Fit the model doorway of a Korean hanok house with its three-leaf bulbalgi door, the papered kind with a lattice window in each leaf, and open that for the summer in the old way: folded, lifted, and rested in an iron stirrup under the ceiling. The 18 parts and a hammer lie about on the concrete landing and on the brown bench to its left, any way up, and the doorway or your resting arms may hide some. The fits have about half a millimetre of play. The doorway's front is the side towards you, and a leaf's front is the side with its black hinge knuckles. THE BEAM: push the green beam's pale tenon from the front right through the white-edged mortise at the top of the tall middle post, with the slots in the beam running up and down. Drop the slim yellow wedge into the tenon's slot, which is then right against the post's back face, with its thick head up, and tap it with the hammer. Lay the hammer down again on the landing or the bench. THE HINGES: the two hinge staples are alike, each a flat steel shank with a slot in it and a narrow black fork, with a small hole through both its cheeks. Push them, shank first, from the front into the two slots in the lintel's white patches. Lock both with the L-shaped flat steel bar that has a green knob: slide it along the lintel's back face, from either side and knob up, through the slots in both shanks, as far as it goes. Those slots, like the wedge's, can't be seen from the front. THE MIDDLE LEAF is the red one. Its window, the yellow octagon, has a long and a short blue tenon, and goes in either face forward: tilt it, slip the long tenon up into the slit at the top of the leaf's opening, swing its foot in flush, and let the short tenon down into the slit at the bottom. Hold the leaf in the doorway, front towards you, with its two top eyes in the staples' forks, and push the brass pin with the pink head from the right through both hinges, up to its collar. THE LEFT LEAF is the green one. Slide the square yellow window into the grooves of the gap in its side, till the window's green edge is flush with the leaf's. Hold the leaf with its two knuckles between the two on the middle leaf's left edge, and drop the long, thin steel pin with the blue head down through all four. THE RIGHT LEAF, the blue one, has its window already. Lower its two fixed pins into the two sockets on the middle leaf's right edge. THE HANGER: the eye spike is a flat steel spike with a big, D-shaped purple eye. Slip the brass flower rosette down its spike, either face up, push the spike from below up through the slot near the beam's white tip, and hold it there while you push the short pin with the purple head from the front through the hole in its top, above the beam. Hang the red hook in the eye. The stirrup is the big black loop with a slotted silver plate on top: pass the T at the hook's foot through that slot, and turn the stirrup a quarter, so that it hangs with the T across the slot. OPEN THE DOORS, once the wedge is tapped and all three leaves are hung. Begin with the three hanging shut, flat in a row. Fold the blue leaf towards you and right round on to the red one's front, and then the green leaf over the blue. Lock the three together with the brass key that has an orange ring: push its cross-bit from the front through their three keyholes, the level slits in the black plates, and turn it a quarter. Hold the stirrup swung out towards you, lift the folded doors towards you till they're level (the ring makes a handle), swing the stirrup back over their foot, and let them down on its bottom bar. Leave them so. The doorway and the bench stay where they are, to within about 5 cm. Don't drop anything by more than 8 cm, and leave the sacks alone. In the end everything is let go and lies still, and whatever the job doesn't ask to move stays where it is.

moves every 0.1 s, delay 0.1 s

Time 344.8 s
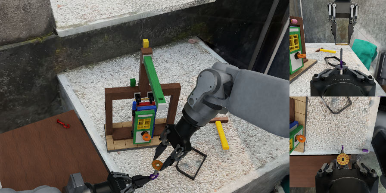C543 R521684376458589483547505412035e586577316 L519699376588518544544500410006e380640306

R503503502
R502504499
R500506499
R500506498
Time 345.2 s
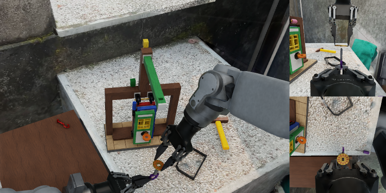C543 R521685377458589484547506412035e587577317 L519699376588518544544500410006e380640306

R500506498
R500506499
R500507498
R500500500
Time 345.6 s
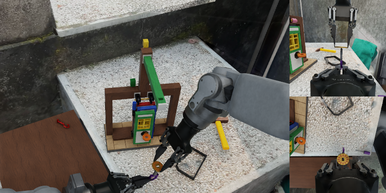C543 R521686377457589484547506412035e587578317 L519700376588518544545500410006e380640306

R500500500 L501497500
L501497500
hold
hold
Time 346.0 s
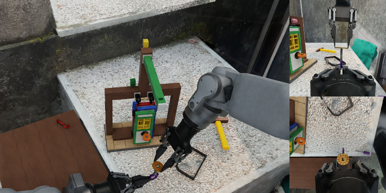C543 R521686377458589483547506412035e587578317 L519700376588518544545500410006e380640306

hold
R500498499
R501495499
R502492500
R502491500
R501494500 L499503500
R501497501 L499503500
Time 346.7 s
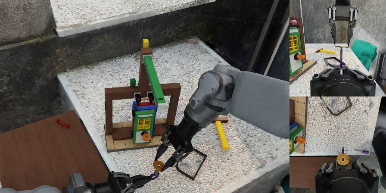C543 R522684376458589483547505412035e587577316 L520699376588517544544500410006e380640306

R501498500 L499502500
R501498500 L499502501
R501498500 L499503500
L499503500
L499502500
L499502500
L499502500
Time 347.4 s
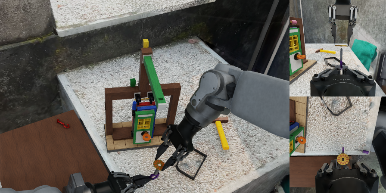C543 R522684376458589483547506412035e587577316 L520699376588517544544500410006e380640306

L499503500
L499503500
L499502501
L499502501
L499502500
L499502500
L499502500
L499502500
L499502500
L499502501
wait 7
R500502501499500499490
R500504502497501498490
R499504503
R499505502
R499505501
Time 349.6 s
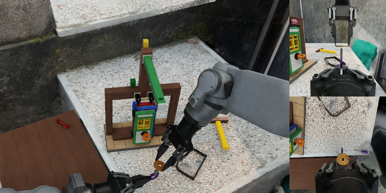C543 R522685377459589481546503411035e586578318 L519699376588517544544500410006e380640306

R499505500
R499506500
R499506499
R499507499
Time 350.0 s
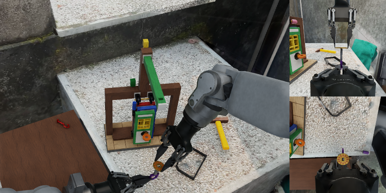C543 R522686377458589482546503411035e586578318 L519699376588517544544500410006e380640306

R499507499
R499507499
R499507499
R499506499
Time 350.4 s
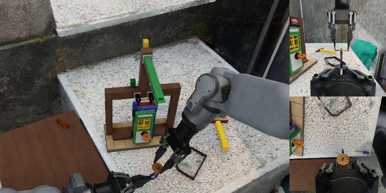C543 R521688376458589482546503411035e586579319 L519699376588518544545500410006e380640306

R499506499
R499507499
R499507499
R499506499
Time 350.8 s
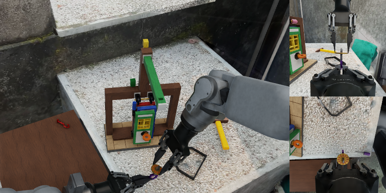C543 R521690376459589482546503411035e585579319 L519699376588518544545500410006e380640307

R499506499
R499507499
R499507499
R499506499
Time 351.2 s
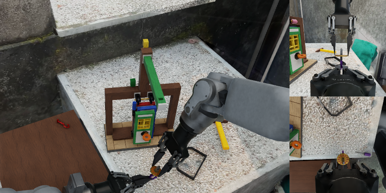C543 R520692376459589482546503411035e585580320 L519699376588518544545500410006e380640307

R500504500
R500502500
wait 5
R500501500500500500514
R500501500500500500511
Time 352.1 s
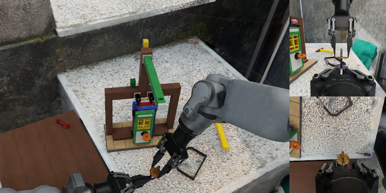C543 R520693376459589481546503411036e585580320 L519699376588518544545500410006e380640307

R500500500500500500510
hold
hold
hold
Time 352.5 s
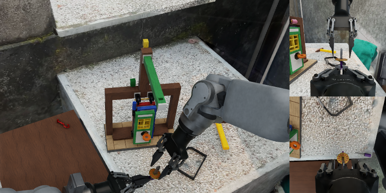C543 R520693376459589481546503411045e585580320 L519699376588518544545500410006e380640307

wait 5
R504493502
R507485504
R510475507
R512469508
R508477500501509501500
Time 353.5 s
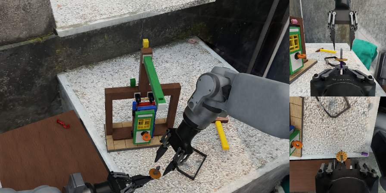C543 R523686376460589480546502411045e586578318 L519699376588518544545500410006e380640307

R502487491501517501500
R499496472499526501483
R496498462499534501483
R497502456499536501487
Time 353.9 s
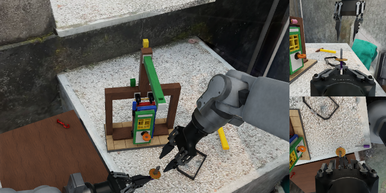C543 R523681373454589496515504401037e592571306 L519699376588518544545500410006e380640307

R497506455499535501500
R498514460498533501500
R497519465498530500500
R498523470498528500500
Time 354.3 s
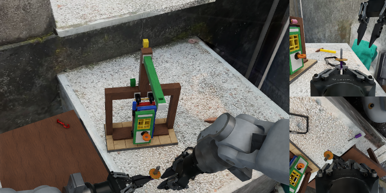C543 R521684361457588521462504407029e598565289 L519699376588518544545500410006e380640307

R498525472499527500500
R497526474499527500500
R497525473499526500500
R497526474499526500500e478500523
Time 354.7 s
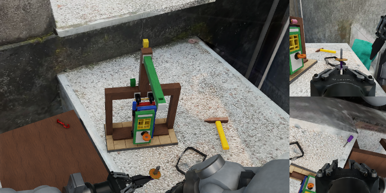C543 R521693354469587538426503433029e595563289 L519699376588518544544500410006e380640307

R497526474498526500500e475504531
R496522476498521500500
R496518481499517500500
R497513487499511500500
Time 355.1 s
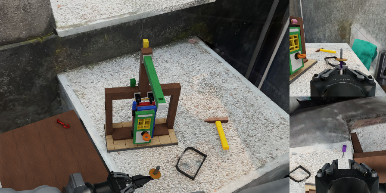C543 R520702347484587546406502465029e585563299 L519699376588518544544500410006e380640307

R497509490499506499500e495510518
R499504495500503500500e502508511
R497502496
R499500498
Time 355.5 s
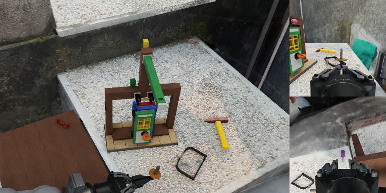C543 R520705345489588547404502473029e581566306 L519699376588518544544500410006e380640307

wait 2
R499508501499499500500
R499516504499498500500
R500519506
R501519505499499499500e499518522
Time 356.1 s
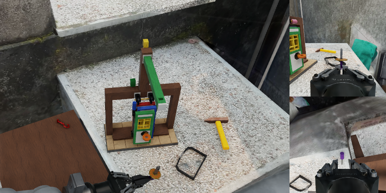C543 R519708345487588546404501471029e581568309 L519699376588518544544500410006e380640307

R500516505e503519520
R499514504
R498509504
R500506502
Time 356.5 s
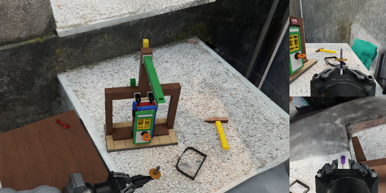C543 R519714347487588545404501470029e580574316 L519699376588518544544500410006e380640307

R500503502e505507505
Re506506504
R499500500500500501471
R499499500501500500471
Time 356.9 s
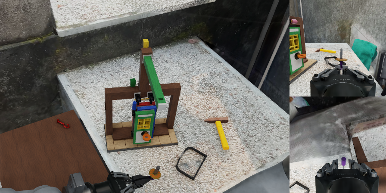C543 R519716347488588545404502470024e581576318 L519699376588518544544500410006e380640307

R500500500500500500482
R499501499500500500489
R499500500500500500489
R500500500500500500489
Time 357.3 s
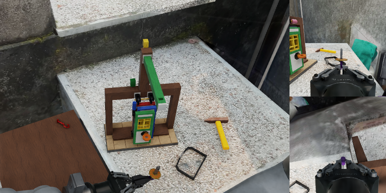C543 R519715348487588546404502471012e581576318 L519699376588518544544500410006e380640307

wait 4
R500492499 L500496500500501499496
R500483499 L500493501
R499470502500500502490 L498484506501502498496e503483505
R499462504500500504490 L497476509502503497496e504477506
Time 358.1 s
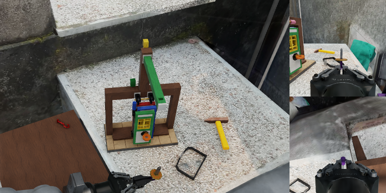C543 R519711347487588545404502471012e586574313 L520697375589516542543499410006e380639307

R498448511499502513490e570500448 L497469511503504496496
R499439515497504521490e591519437 L497465511503505495496
R501434520497506525490 L495460514503505494496
R501432522498506526490 L494458517503504494496e502486502
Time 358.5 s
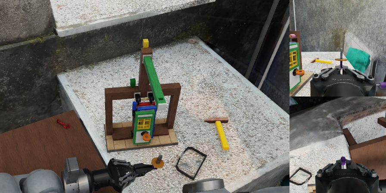C543 R519690350471586542406481473012e610576292 L520684378593509535535498406006e381633308

R501432522498506526490 L494458516503504494496e504485503
R502432521497506525490 L496459514504506494496
R502431522497505525490 L496463514503505495496
R502431522498505525490e527551482 L496463515503504495496
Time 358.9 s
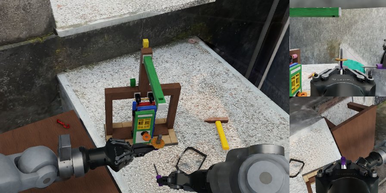C543 R520664357445572542417448481012e632594272 L519668382596499527527498404006e382629309

R504434521498505524490e521546490 L497468512503504495496
R503435519498504524490 L497473511502503496496
R503445517498504520490 L497478509501502497496
R503455514498504516490 L498482507501501498496
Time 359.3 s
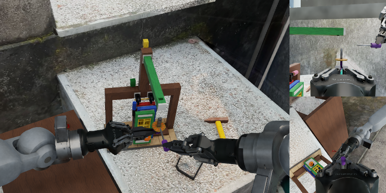C543 R521638364426551543438422487012e640609267 L519656386597492521521499402006e384628310

R502470509499502510490 L498488506501501499496
R502481507500501506490 L498492504
R501490503500501503490 L498495504
R501496502 L499497502
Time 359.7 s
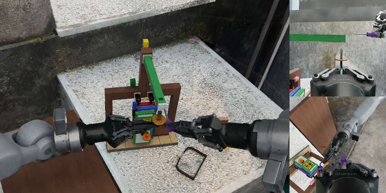C543 R522628367421542545449415490012e640612266 L518652387598491519519500402006e384627311

R500498501 L499498502
L499498502
L499498502
L499498502
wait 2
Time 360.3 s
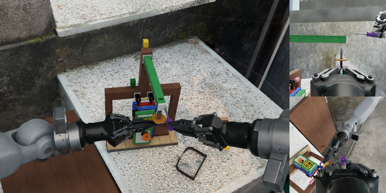C543 R522627367421541545449414490012e640612266 L518651387598491520520500402006e384627311

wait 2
L500498500500499499496
L500496500
L499495500499498499496
L498496500
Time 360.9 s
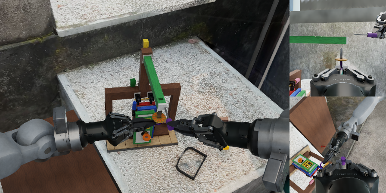C543 R522627367421541545449414490012e640612266 L518650388597490521521499402006e384627311

L500496499
L500496499
L500494500
L499496500
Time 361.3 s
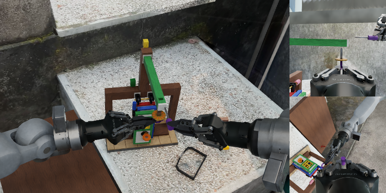C543 R522627367421541545449414490012e640612266 L518648388597490522522499402006e384626310

L499496500
L499496500
L499495499
L499496499
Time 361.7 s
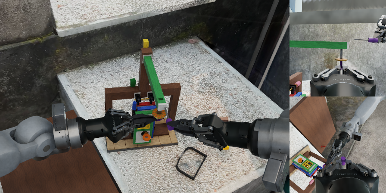C543 R522627367421541545449414490012e640612266 L518647388597490522522499402006e383625310

L500496499
L500495500
L499494500
L499496499
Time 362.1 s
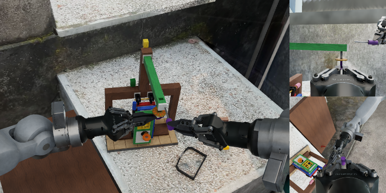C543 R522627367421541545449414490012e640612266 L518645388597490522522499402006e383625309

L499496499
L500495499
L500494500
L499495499
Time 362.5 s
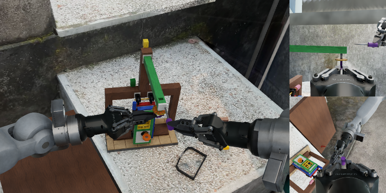C543 R522627367421541545449414490012e640612266 L518643388597490522522499402006e383624309

L499496499
L499496499
L500495500
L500496500
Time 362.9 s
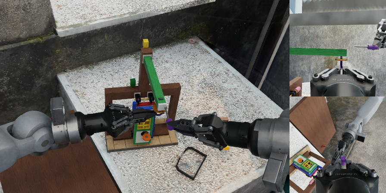C543 R522627367421541545449414490012e640612266 L518642388597490522522499402006e383624309

L500496499
L499495499
L499494499
L500495499
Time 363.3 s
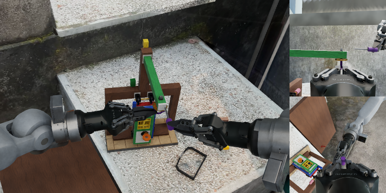C543 R522627367421541545449414490012e640612266 L518640388597490522522499402006e383623308

L500498500
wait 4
R500500501
R500501503
R499503507499499500490
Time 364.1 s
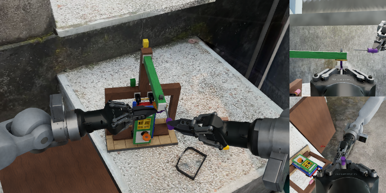C543 R522627367421541545450414490012e640611266 L518639388597490522522498402006e383623308

R499504510498498499490
R499504513
R498502514
R498503511
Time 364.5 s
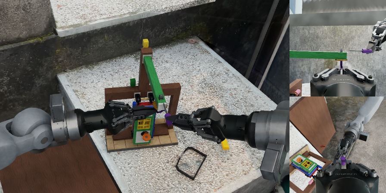C543 R521627372420542544450414491012e638606269 L518639388597490522522498402006e383623308

R498503509
R499502504
hold
hold
